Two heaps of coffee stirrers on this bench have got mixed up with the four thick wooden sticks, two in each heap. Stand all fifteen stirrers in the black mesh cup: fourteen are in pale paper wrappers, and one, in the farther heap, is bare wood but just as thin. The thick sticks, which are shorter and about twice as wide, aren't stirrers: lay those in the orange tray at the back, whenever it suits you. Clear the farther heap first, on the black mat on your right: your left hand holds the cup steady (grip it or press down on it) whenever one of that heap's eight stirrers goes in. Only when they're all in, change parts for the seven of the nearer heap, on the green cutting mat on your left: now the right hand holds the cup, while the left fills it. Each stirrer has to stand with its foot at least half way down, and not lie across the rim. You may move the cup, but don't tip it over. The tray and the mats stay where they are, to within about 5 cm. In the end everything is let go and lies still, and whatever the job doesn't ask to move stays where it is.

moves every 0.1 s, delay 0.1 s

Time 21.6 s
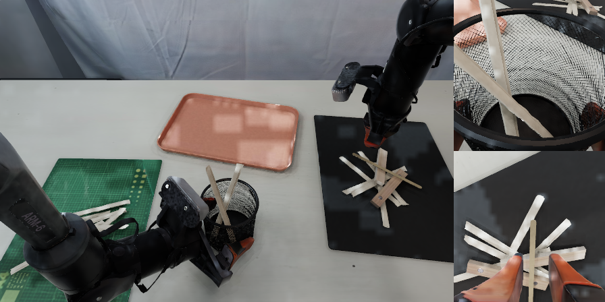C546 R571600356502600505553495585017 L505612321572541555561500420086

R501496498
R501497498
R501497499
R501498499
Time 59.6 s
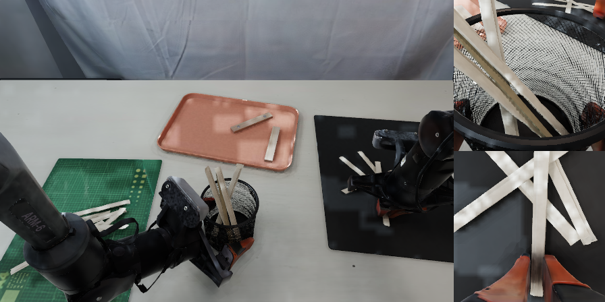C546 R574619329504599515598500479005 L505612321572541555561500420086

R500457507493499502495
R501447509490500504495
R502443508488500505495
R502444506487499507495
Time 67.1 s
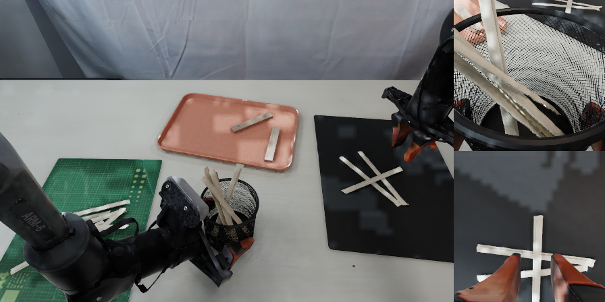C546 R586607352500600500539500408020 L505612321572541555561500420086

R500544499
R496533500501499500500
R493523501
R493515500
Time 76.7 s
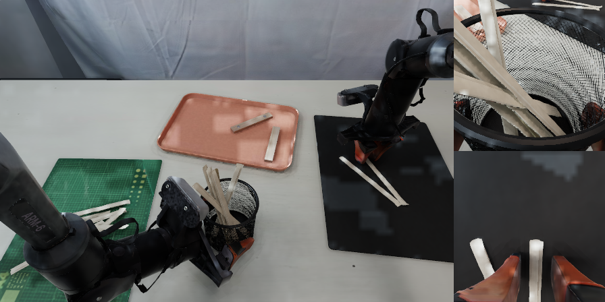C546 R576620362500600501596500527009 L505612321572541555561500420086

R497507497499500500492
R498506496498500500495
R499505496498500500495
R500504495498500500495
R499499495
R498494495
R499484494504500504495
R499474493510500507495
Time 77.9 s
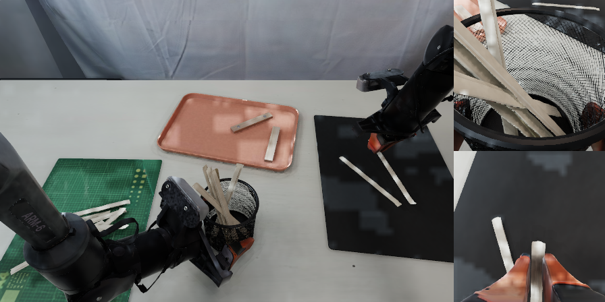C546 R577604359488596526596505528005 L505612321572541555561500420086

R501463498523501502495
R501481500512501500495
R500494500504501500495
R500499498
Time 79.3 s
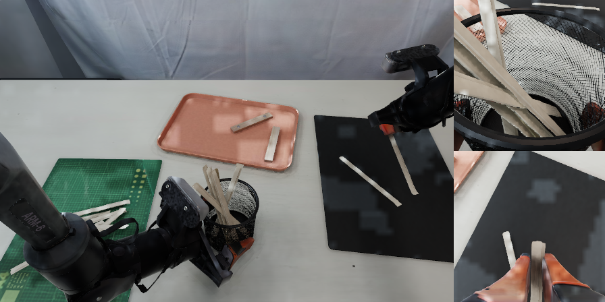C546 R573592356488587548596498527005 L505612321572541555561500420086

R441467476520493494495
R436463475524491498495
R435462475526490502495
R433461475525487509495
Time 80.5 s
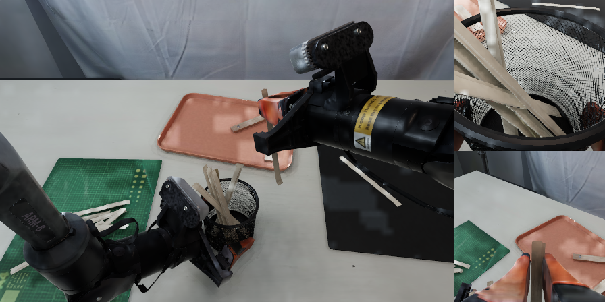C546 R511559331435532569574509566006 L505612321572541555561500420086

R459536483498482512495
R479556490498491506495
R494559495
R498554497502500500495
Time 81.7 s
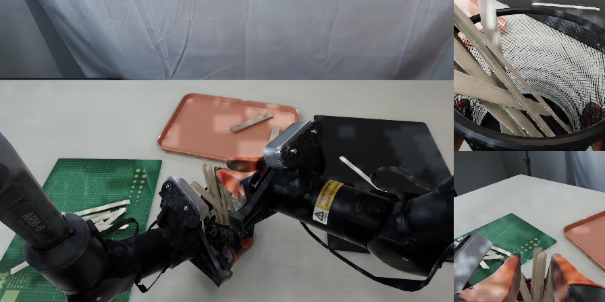C546 R505579324424525560564515575020 L505612321572541555561500420086

R555507521495516467500
R560522532492519461500
R562530537487518459500
R563532538482517460500
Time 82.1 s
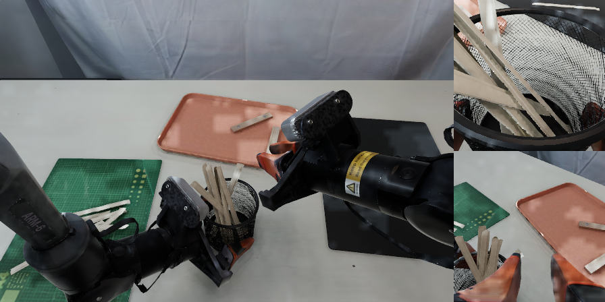C546 R523583333452554569579492561020 L505612321572541555561500420086

R562532538475515464500
R562533536470512467500
R560534532464510473500
R558534530460509479500
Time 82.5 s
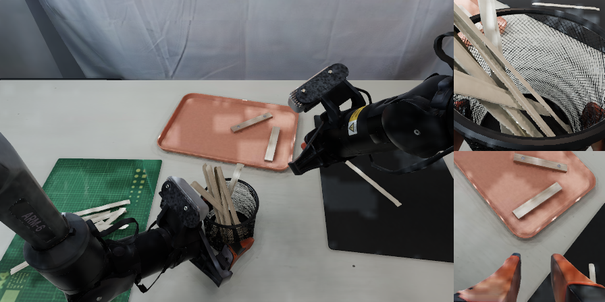C546 R544592346488583554583479552020 L505612321572541555561500420086

R557532528459507486500
R555531526460505492500
R544525519467503498500
R534520514473501501500
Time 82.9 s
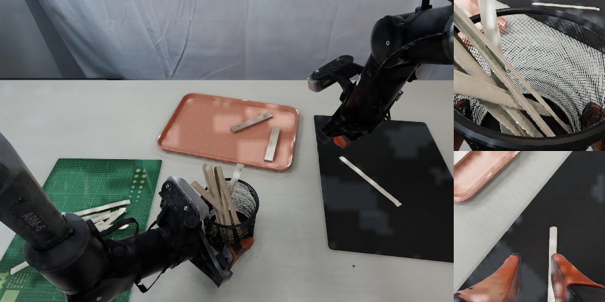C546 R562601357502599516586491551020 L505612321572541555561500420086

R518512505483499501500
R507506500491499500500
R501503497496499500500
R500502498
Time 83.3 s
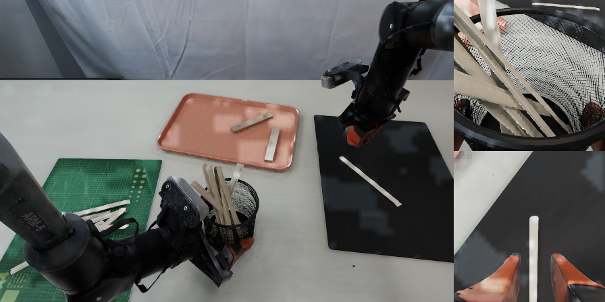C546 R567603359500600503586498551020 L505612321572541555561500420086

R500502499
R500502499
hold
hold
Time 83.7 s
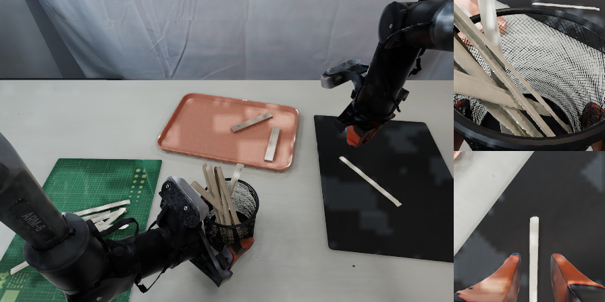C546 R566604359500600503586498552020 L505612321572541555561500420086

hold
hold
hold
hold
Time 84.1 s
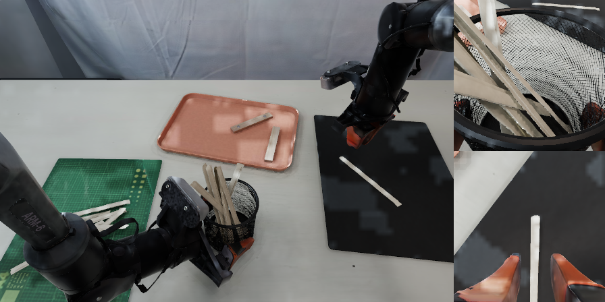C546 R566604359500600502586499552020 L505612321572541555561500420086

R500516501
R500532501499500500500
R498541500499499500500
R495543500
R495532500
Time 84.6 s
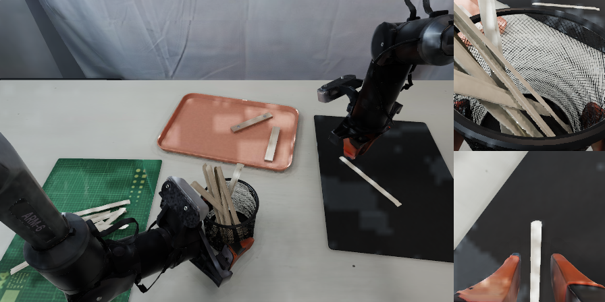C546 R567614358500600499585500552020 L505612321572541555561500420086

R495523501
R497515501
R497511501
R498508500500499500479
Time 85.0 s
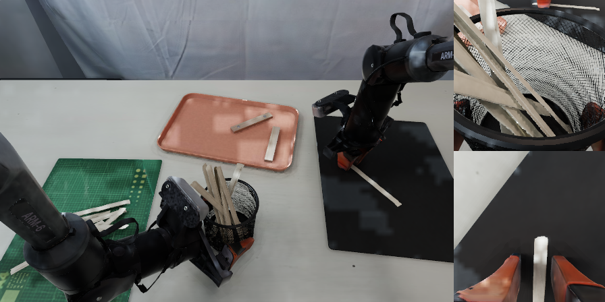C546 R566620358500600500585500553020 L505612321572541555561500420086

R498508500500499500479
R499507499500500500491
R500507498499500500495
R500506498499500500495
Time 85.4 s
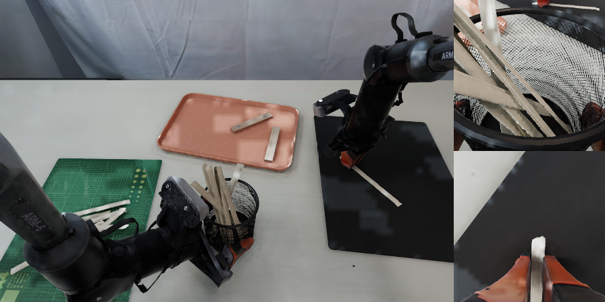C546 R566620359500600501585499552005 L505612321572541555561500420086

R501505498498500500495
R500500497
R500495498
R501485497504500505495
R502475496509500511495
R503459495518500516495
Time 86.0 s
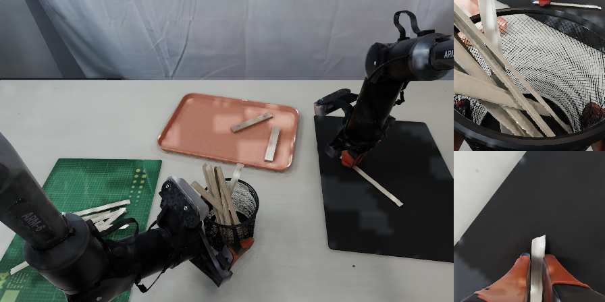C546 R566617357496600501585503553006 L505612321572541555561500420086

R504448496526501519495
R505444497531501517495
R505444497533502513495
R504463500523502507495
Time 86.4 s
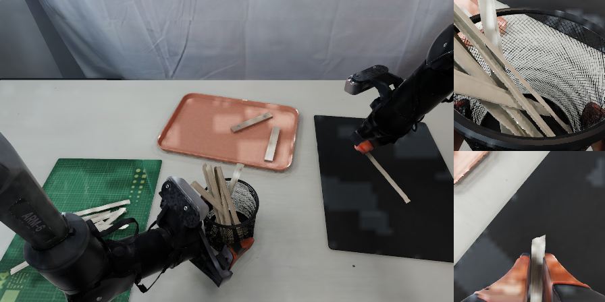C546 R568600355476593530585505553006 L505612321572541555561500420086

R502480501513502503495
R501493502505501501495
R502498500
R502498500
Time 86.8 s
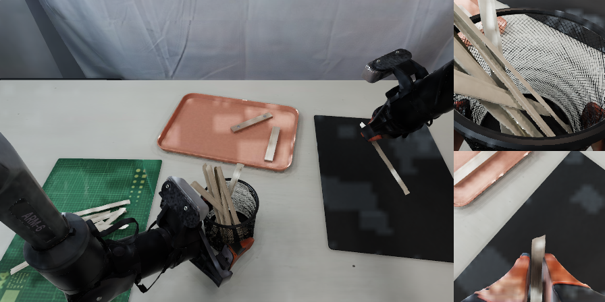C546 R568595355474588539585502553006 L505612321572541555561500420086

R502498500
R502498500
R501499501
hold
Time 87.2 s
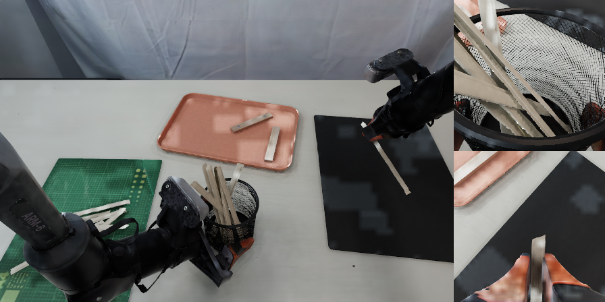C546 R568595355474588540585501553006 L505612321572541555561500420086

hold
hold
hold
R485491493504501495495
R471482486508502491495
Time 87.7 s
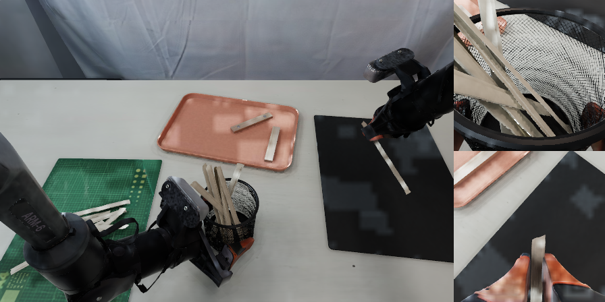C546 R568594355475588541586500552006 L505612321572541555561500420086

R453471480515501491495
R445465476521500493495
R441461475525499500495
R440460476527497505495
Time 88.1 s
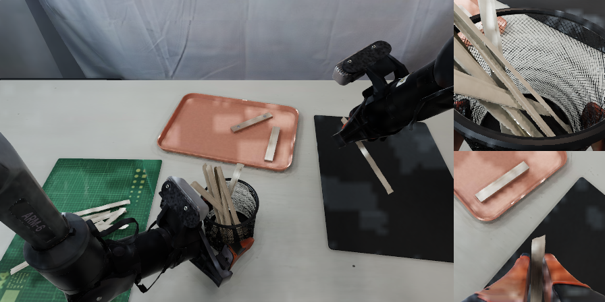C546 R550584347482580558584482551006 L505612321572541555561500420086

R459472485520497505495
R457471485517494513495
R449467481517491519495
R437460475515487526495
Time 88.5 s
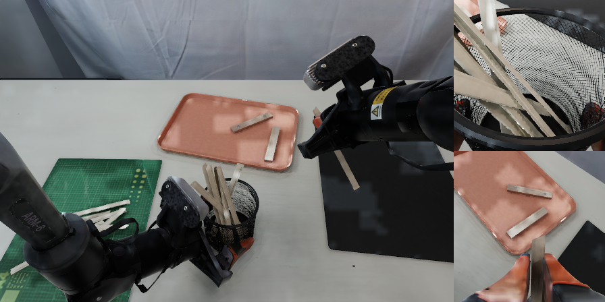C546 R535574341471563572583480551005 L505612321572541555561500420086

R432456472513484531495
R440460477509485528495
R453471480503485522495
R449471476499481523495
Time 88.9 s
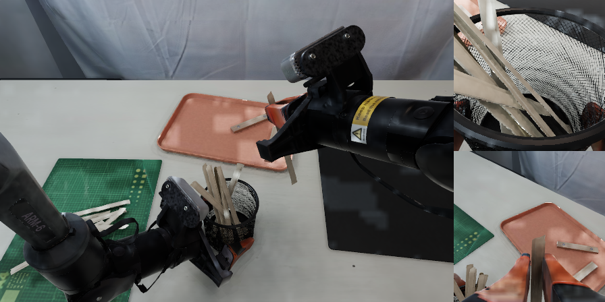C546 R516562334444540573579498562005 L505612321572541555561500420086

R451496476496480521495
R453518479494480519495
R470543487495487511495
R485556493497494505495
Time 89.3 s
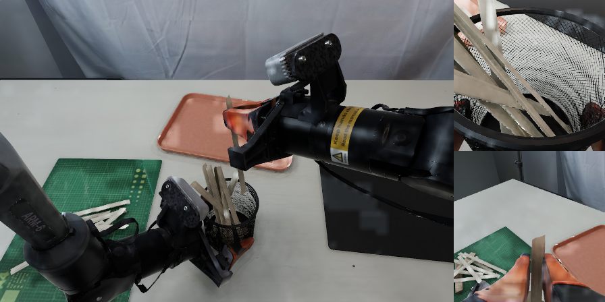C546 R502565327424530557563517576005 L505612321572541555561500420086

R495554497
R498548498
R498540497502500500495
R498536496
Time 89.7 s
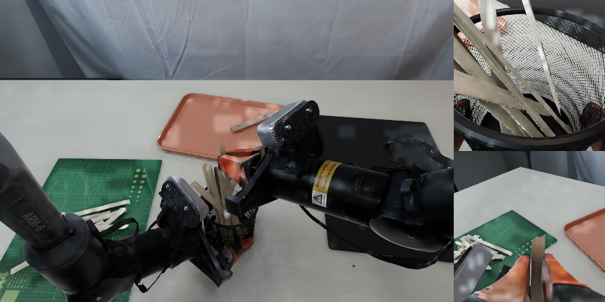C546 R502583326423530557563518575005 L505612321572541555561500420086

R498523497502500500517
R498511498502499500517
R497503499501499500512
R497503499
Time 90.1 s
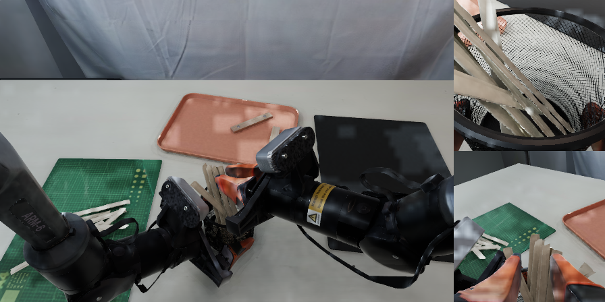C546 R502587326423529558563517576020 L505612321572541555561500420086

R497504498
R497503498
R500496497
R503489496
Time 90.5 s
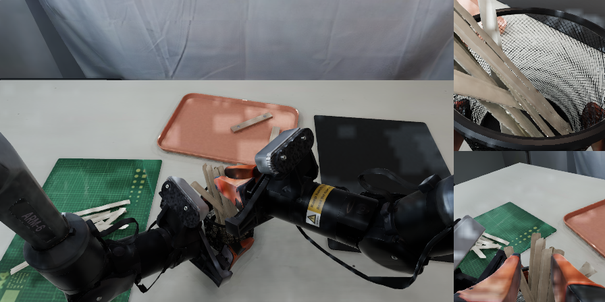C546 R502588325423529557563517576020 L505612321572541555561500420086

R507481493
R511475489
R520479482499500497500
R527485476500502494500
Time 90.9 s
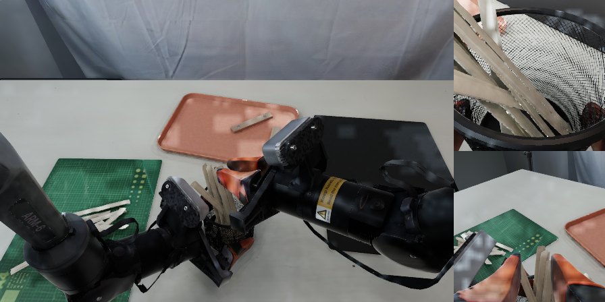C546 R505579322423527557562516576020 L505612321572541555561500420086

R532499470501502491500 L500500500500500500515
R534509468502503489500 L500500500500500500515
R534515467503502488500 L491490493500500499509
R534517467504502488500 L483475487501500497500
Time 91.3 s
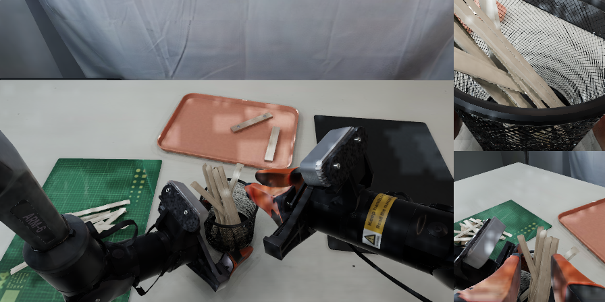C546 R515579312427533560565508575020 L503615319570546554560501420099

R530523471503501489540 L473465480502500496500
R527529473502501490540 L467460476502500496500
R513532487499500492540 L462465485506501508460
R500531500497499494540 L459471495509502520460
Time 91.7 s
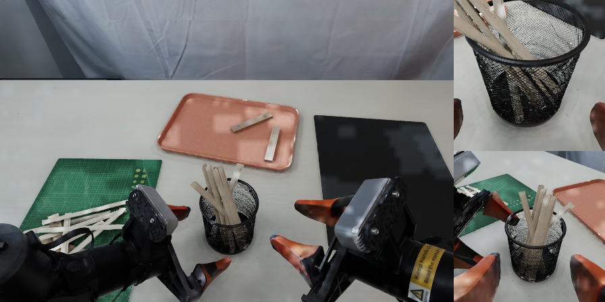C546 R524588302431540561566498575066 L491606311570548554560503420085

R490523509497499498532 L461483506508504532460
R487520512498499500516 L463491512505505538460
R488513512 L466494517499507542469
R489508512500500502500 L468493519495509543486
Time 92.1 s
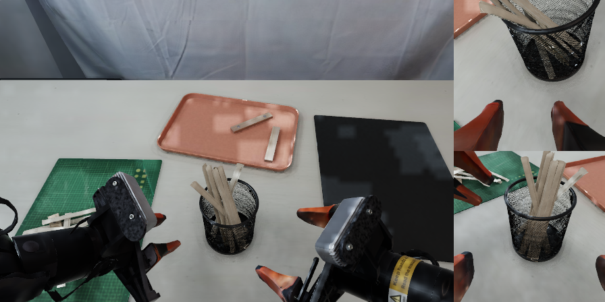C546 R521597305432546558565500576098 L478605312548571552547529417024

R493503508 L468493519487510543500
R495500505 L468493517481511542500
R497498503 L470494515472510538500
R498498502 L470496513468509536500
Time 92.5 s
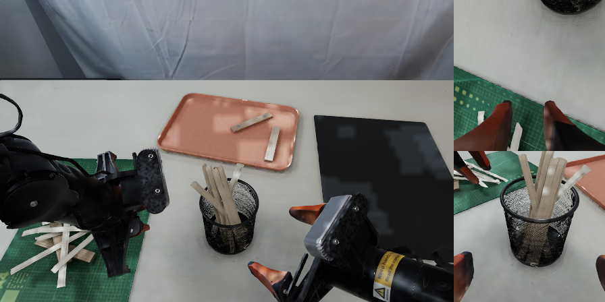C546 R520598306432545558565501576098 L467604318510595531518529406022

R498498502 L476496510470507528500
R498499502 L481496508474505521500
R498499502 L490496506485502511500
L496496505494500504500
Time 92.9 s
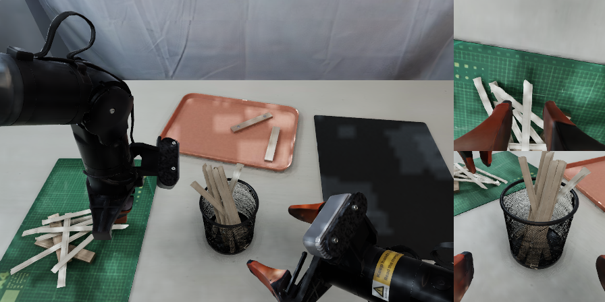C546 R519598307432545558565501576098 L460604320483598500506501400022

L500496504
L503496506
L503496507502499497500
L503496507502499497500
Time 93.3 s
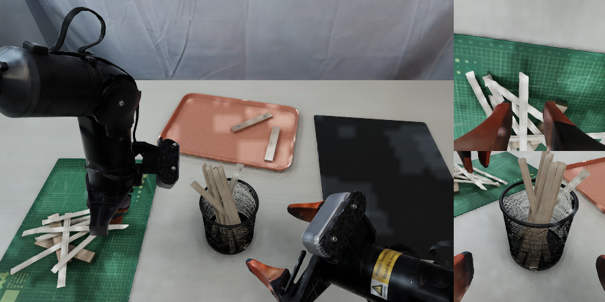C546 R519598307432545558565500576098 L459604320481598498506499400022

L503497505502499498500
L504498503
L503499502
L503499502
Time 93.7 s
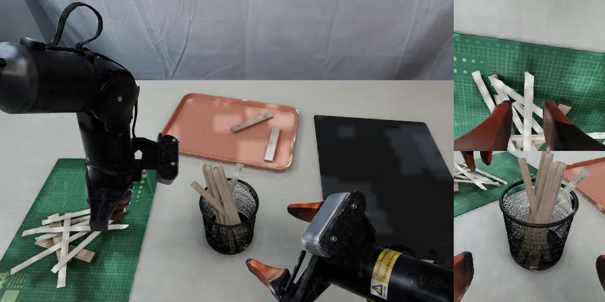C546 R519598307432545558565501576098 L459603321482598499506500400022

L502499501
L502500501
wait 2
R494508506 L495515499
R487516512499500500500 L490530499501499500500
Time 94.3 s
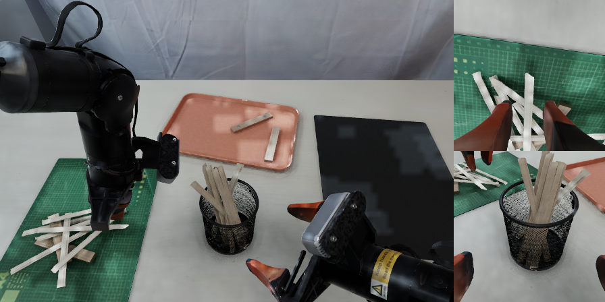C546 R519599307432546557565501576098 L460603321483599499507501400022

R477522521 L489539498
R471525526 L489541498
R471522526 L491532499
R474518523503500500500 L492523500
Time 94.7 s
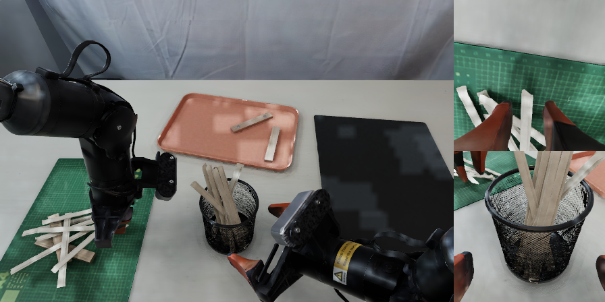C546 R510608315432546557565502576098 L458615320484599499508501400022

R479516518502500499500 L493515500
R483516515500500498500 L494511499
R489508510501500500479 L494509499500501502479
R494502506501500501479 L494507498500501502478
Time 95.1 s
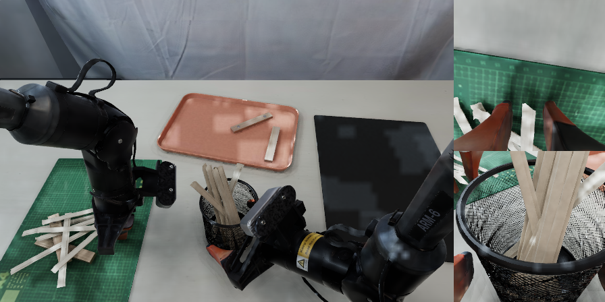C546 R504613320432546557565501576090 L457618321485599500508501400008

R498500502501500501489 L495505498499501502492
R500500501501500500492 L495505497498501502495
R500500500501500500492 L495503497498501502495
R500500500500500500492 L496502497498502502495
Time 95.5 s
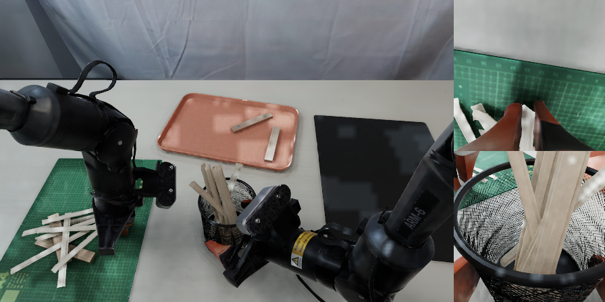C546 R503613321432545558565501576087 L457618321485599501509502400006

L496498497498502502495
L496493498
L495483498497501495495
L493473498496500489495
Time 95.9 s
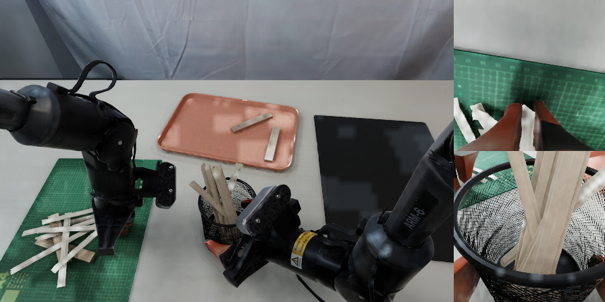C546 R503613321432545558565501576087 L456617321485599500508501400006

L492457498497500478495
L493447497499500470495
L493444496503502467495
L494446494506503467495
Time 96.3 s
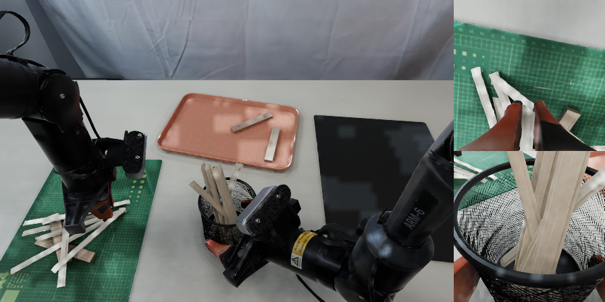C546 R503613321432545558565501576087 L453602322513599500511499401006

L498466493504504478495
L502482493502504488495
L503494493499503495495
L502498493498502498495
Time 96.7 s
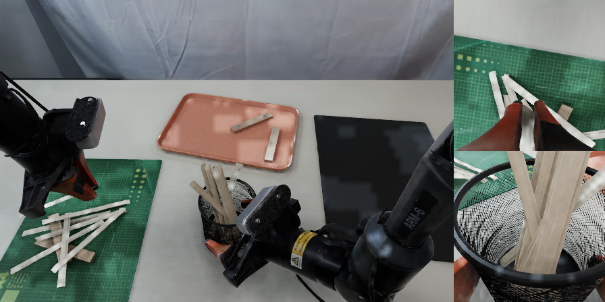C546 R503613321432545558565501576087 L452594322531595504509502400006

L502498494
L502498494
L501499495
L501499497
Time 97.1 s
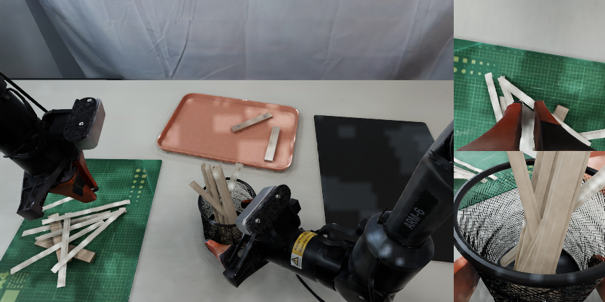C546 R503613321432545558565501576087 L452594321532595503508500400006

hold
hold
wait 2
L510492502509497506495
L520485504517495511495
